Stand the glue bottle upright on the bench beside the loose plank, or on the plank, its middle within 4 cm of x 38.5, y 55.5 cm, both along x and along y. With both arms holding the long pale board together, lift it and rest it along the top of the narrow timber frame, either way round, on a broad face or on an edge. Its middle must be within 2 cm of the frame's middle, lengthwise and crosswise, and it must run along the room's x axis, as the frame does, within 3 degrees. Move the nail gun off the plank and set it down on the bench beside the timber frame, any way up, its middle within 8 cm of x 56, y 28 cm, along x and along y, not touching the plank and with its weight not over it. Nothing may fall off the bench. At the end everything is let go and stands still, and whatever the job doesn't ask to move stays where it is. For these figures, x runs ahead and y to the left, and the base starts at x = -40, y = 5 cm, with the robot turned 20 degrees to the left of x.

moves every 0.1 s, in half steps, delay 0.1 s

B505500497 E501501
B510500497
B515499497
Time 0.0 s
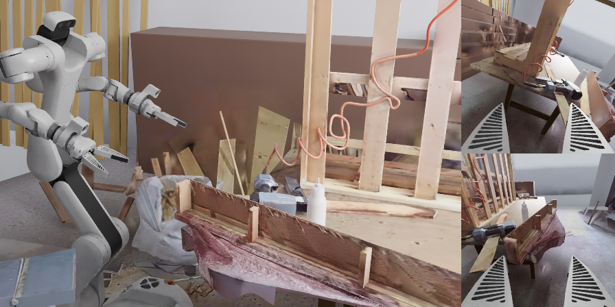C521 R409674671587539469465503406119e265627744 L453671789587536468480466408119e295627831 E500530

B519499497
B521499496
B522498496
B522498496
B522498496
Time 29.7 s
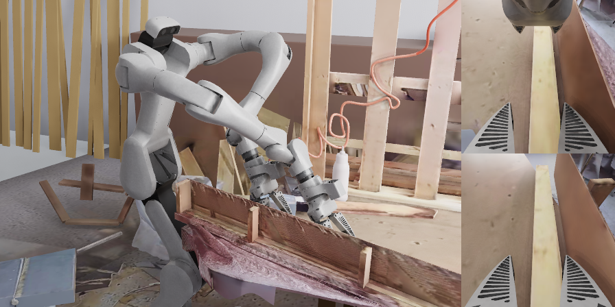C521 R593716604547579460436500423098e481610612 L548716642540585465436499423096e539573710 E500530

R500524500 L498528501
R500526500e508508514 L496528498
R501514502e509500511 L494516497
R506506503 L494514497
R507506500 L495514496
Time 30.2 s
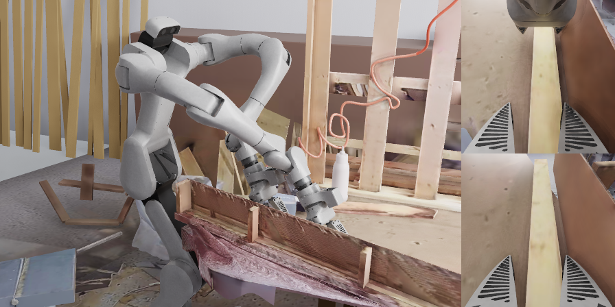C521 R593722604547579460436500423098e481612614 L548721643541585466436500423096e538578708 E500530

R500510500 L495512496
R496506498501502502482 L494508494500500500484
R493502492500502500482 L492504491500500500483
R495502496500500500492 L493502495500500500492
R494502497500500500460 L491502496500500500460
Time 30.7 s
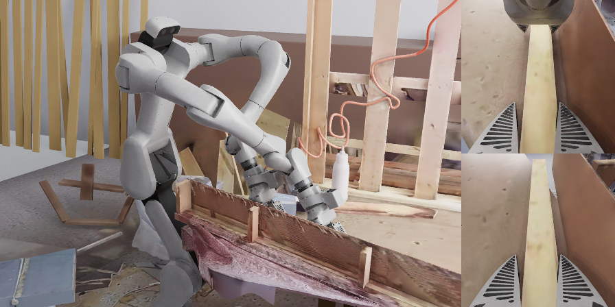C521 R593723603547579460435500424079e482613614 L547723641541585466436499423078e537580707 E500530

R493498492500500500460e501486495 L490502494500500500460
R495498496500498500460e502484496 L490502494500502500460e491496492
R498496497500500500460 L494500497500502500460e492494493
R501496497500500500460 L496500498500502500460
hold
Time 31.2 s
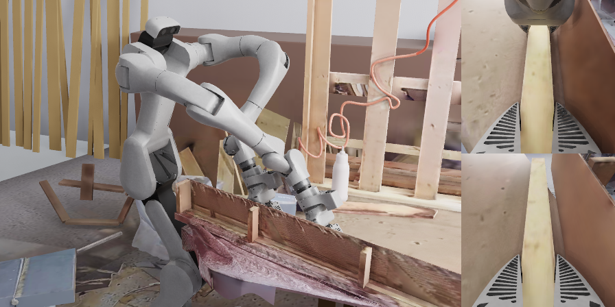C521 R591723602547579460435500424066e481610613 L546723641541584465436499423065e536579706 E500530

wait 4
R499468503 L497470502
R497438506 L493440504
R498414508 L494416506
R499402510 L496408509
R496392514 L493400511
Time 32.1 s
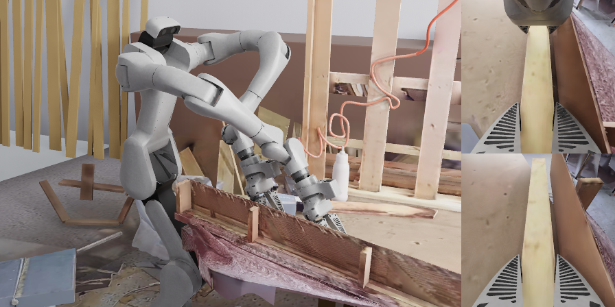C521 R589712603546579460436499423066e480602609 L544712641540585465436499423065e537570709 E500530

R491388517 L487394514500498500490
R486386520 L483392519
R484384521 L481392520
R460404507 L457414506
R438424492e448418470 L435434491
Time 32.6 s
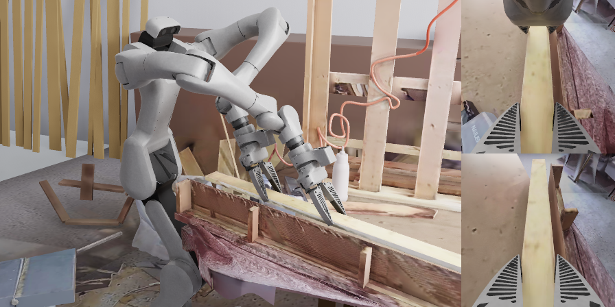C521 R583688607546579460436499423066e475585603 L538687646540585466436499423065e536551718 E500530

R430462478e447432473 L427470477
R441480474 L437492474
R448494477 L443506477
R470496487 L464506486
R477502492e488470500 L472510491
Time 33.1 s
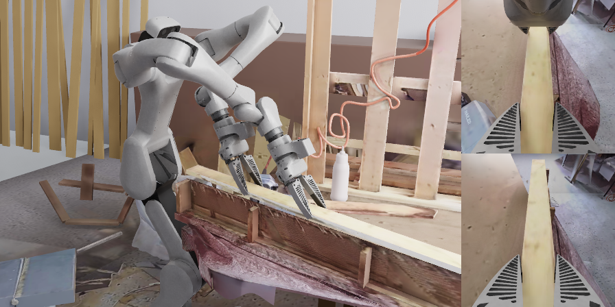C521 R567682602546579460435499424066e464574597 L522681641540585465436499423065e529550712 E500530

R477506492e491468505 L473512490
R479502491 L471512489
R485502495 L477512492
R485504495 L482510492
R489502497e499482505 L485506495
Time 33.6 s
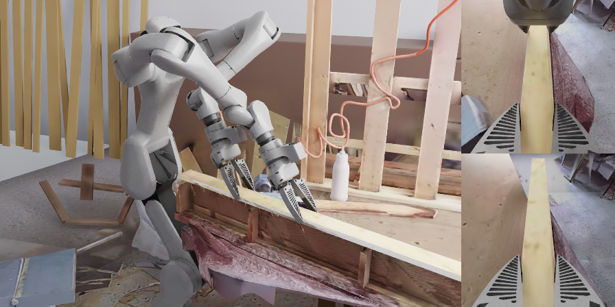C521 R561685600546579460435499424066e461570596 L516684638540585465436499423065e526553707 E500530

Re505478509 L492502498
R504500500 L497504499
R505504501 L500508500
R503508501 L499510498
R503510498 L499512498
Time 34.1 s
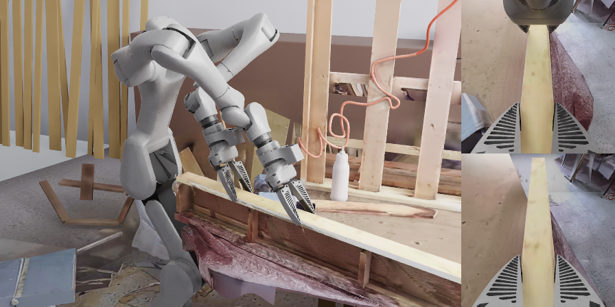C521 R560686600546579460436499423066e462568597 L514686638540585466436499423065e525554705 E500530

R503510498 L498512497
R503506498e508494507 L500506496
R503502498e506492506 L501502497
R505496497
R503498498
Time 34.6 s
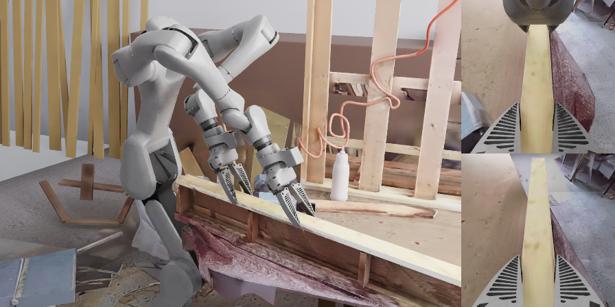C521 R560688600547579460436500423066e463568597 L514688638540585466436499423065e524556704 E500530

R503498498
R503498498
R502498496
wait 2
R502498499500498500523 L499498498500498500523
R502498499500498500523 L499498498500498500523
R502498499500500500521 L500498500500500500521
hold
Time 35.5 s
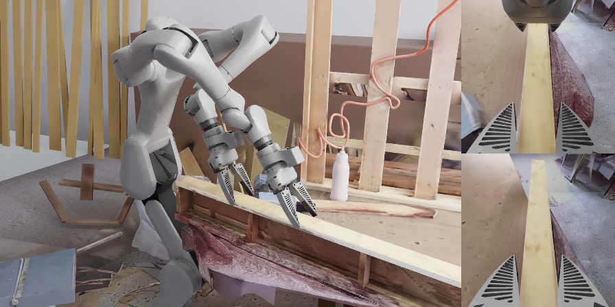C521 R561687600547579460436500423085e463567597 L514688637540585465436499423085e524556704 E500530

R497502502
R498502504
R498502504
R498472501 L500460504
R498444501 L501422506
R501434497499498498500 L516438532503510501491
R498440492 L527470558505520501491
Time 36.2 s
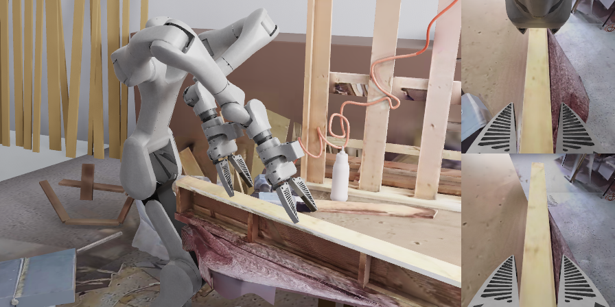C521 R560681599547579460436499423087e460564597 L514679639539585465435499424084e525550709 E500530

R494448485499496498500 L528486569506522503500
R493470488 L517488537504512502500
R490478483498496497500 L515496538504512502500
R484480472498494497500 L518504554505520504500
R480476465500492496500 L522506570507524505500
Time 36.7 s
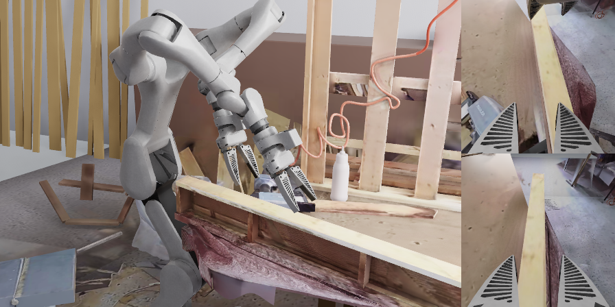C521 R558673596549578461439499421087e453558596 L519677653532588465424501435076e532541724 E500530

R489478476500494496500 L516500544504516502500
R488482479498494497500 L515498542504514502500
R484484472498492497500 L517504557505520504500
R479484468499492498500 L522504566506522503500
R488484479499494498500e451518482 L516500544504514502500
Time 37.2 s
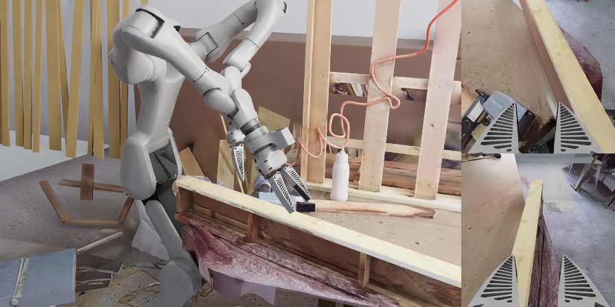C521 R553669588553576463444499417087e441556594 L524679668523591465414502449076e536536741 E500530

R488484479498494497500e445530481 L515500542504516502500
R483486475500494496500 L517504557505520504500
R478488469501494497500 L520504567507522505500
R491486480501494497500e452526489 L516498544504516502500
R492484479498496497500e449540488 L519504540503516501500
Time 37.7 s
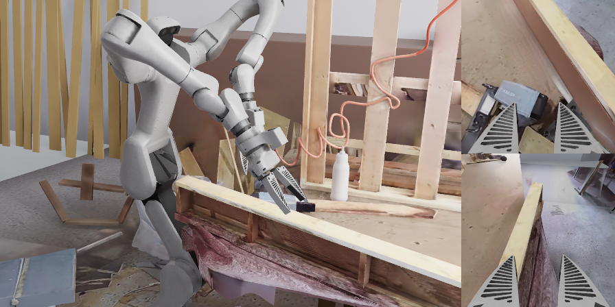C521 R549666582557575466449499414087e429559591 L528681682514593467407501463076e535533757 E500530

R487486473500496496500 L519516553504520502500
R483486471500494496500 L523520563505522504500
R490486478e456538495 L516512539504514502500e509520555
R498488489e471546494 L516522535503514501500e522536550
L515542542503518501500
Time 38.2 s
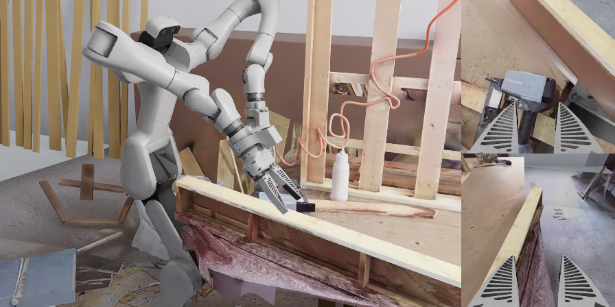C521 R546663577560573468453499412087e418567589 L533685694508595468402501479076e536535769 E500530

L512550549505518504500
R502496499e494528497 L507536533502512503500e521546544
R503496498e491534496 L506532527501510502500e522554550
R496506500 L503534521501508502500
L500534521502506503500
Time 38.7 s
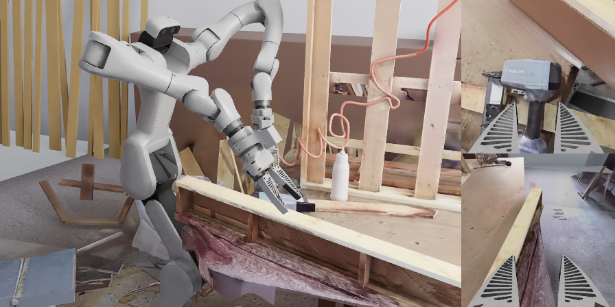C521 R546663577560573468453500412087e416573588 L536695703503595469400501492076e541545779 E500530

L499530519501506502500e514546536
L502524515501506502500e510552545
Re495522499 L498518513
Re496520498 L499516510501502502500
R497506502 L499514510500504500500e503536529
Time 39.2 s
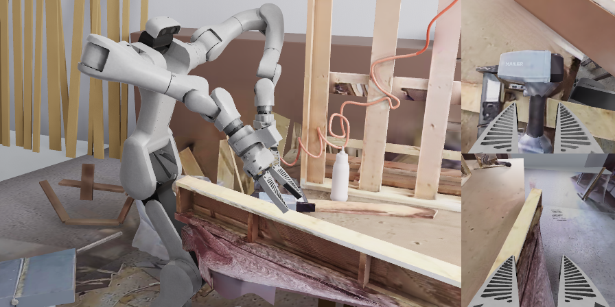C521 R547663577560573467453500412087e415575588 L537700706501595470400500497076e543553785 E500530

L499512510e501544538
L495512507501502502500
L495512507
L498510508501504502500e500532523
L499506505e498528524
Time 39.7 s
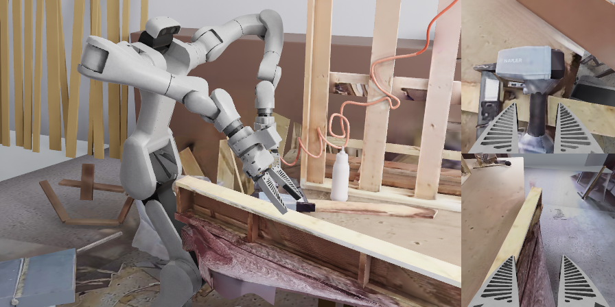C521 R546663577560573468453500412087e415576588 L538703707501595470400501500076e543559789 E500530

L494506506
L497502502
hold
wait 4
L500528493
L500548488
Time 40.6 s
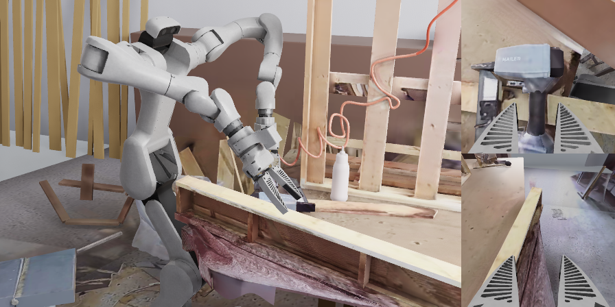C521 R546663577560573468453500412087e415576588 L537704707500595470400500500076e544563791 E500530

L497554490
L497544490501500502500e523538475
L499526494e514530492
L495526503
L499524498
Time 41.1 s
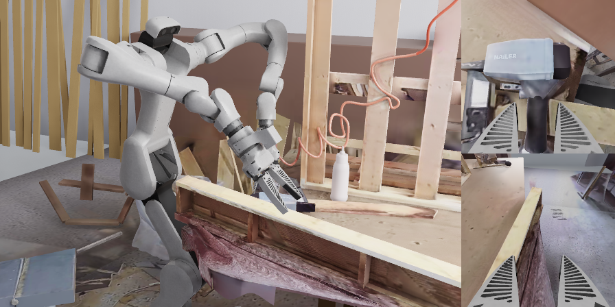C521 R546663577560573468453500412087e415576588 L537714705499595470400499500076e549568785 E500530

L502520492
L502516492
L502514492
L502512492
L501508495
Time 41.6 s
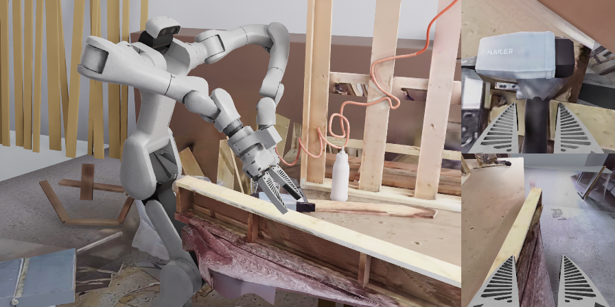C521 R546663577560573468453500412087e415576588 L537718704499596471400499500076e551571782 E500530

L501508495
L505508493
L505508493
L503504494499500498495
L501500495499500498495
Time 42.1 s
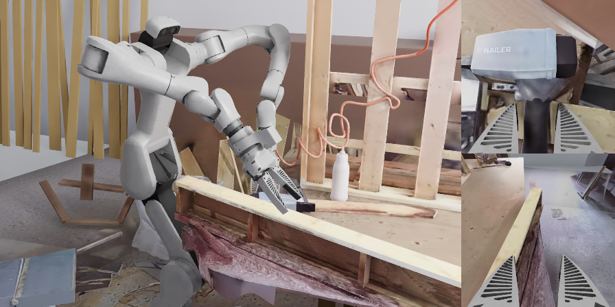C521 R546663577560573468453500412087e415576588 L537720704499596471400499500076e552572780 E500530

L501498495500500500490
L501498495500500500490
L501500497500498500490e498508508
L499500498500498500490e499508510
L498502501500500500490
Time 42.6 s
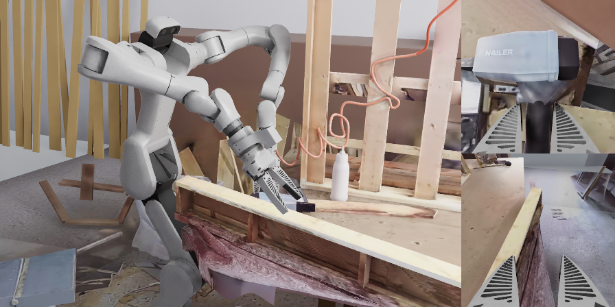C521 R546663577560573468453500412087e415576588 L538720703499596471400499500057e552573780 E500530

L500500500500500500490
L502500499500500500490
L502500499500500500495
L503500501500500500495
L503500501500500500495
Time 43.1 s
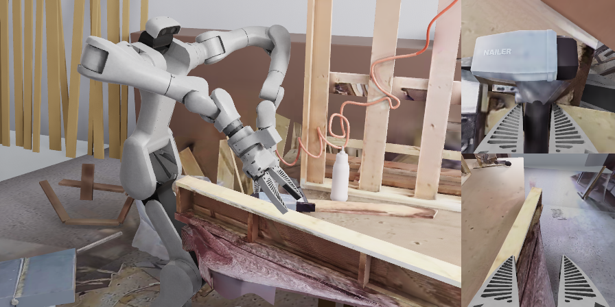C521 R546663577560573468453500412087e415576588 L537720703499596471400499500052e552573780 E500530

L502500499500500500505
L500500500
hold
L502496499500500500490
L502494499
L500488500
L502482499
L501476495
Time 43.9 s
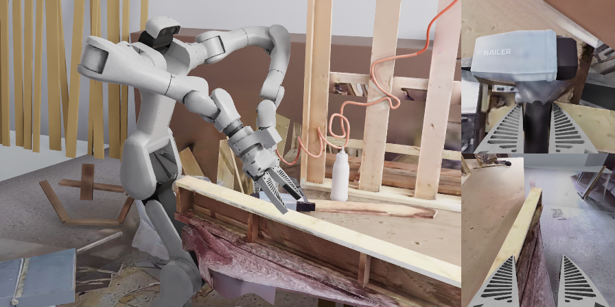C521 R546663577560573468453500412087e415576588 L537720704499596472400499500052e552573781 E500530

L502472492
L501464486
L499458482
L504452470496498498490
L513448462495496496490
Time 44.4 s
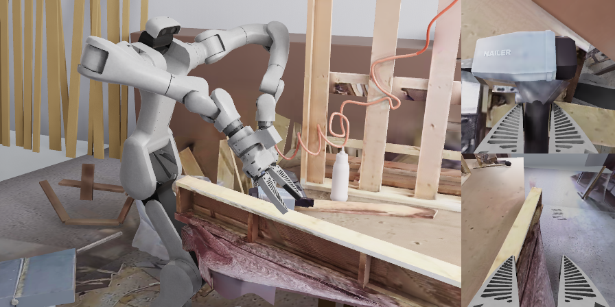C521 R546663577560573468453500412087e415576588 L536713704498596473400497499051e551569782 E500530

L527460447496492498490
L537476437497486499490
L550490430498482497490e517504449
L547496429496482498490e517510449
L525502455498488501490
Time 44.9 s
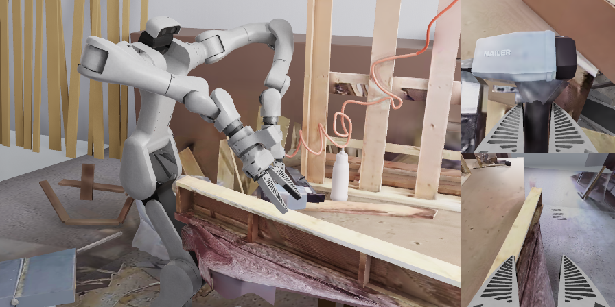C521 R546663577560573468453500412087e415576588 L543707691502596471401498488051e552566774 E500530

L525502455500488500490
L539494436497484499490
L544492436496484498490e509510463
L541496439496484498490e507514464
L537502440498484501490
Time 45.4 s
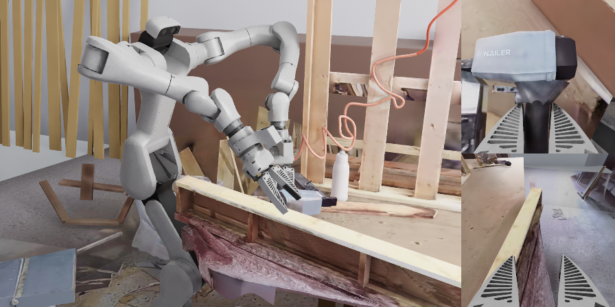C521 R546663577560573468453500412087e415576588 L551707679505596472403497475051e555567763 E500530

L537500437497484499490
L543494427496484498490
L543496427497482499490
L542496429496484498490e501520453
L543496427496484498490e500524456
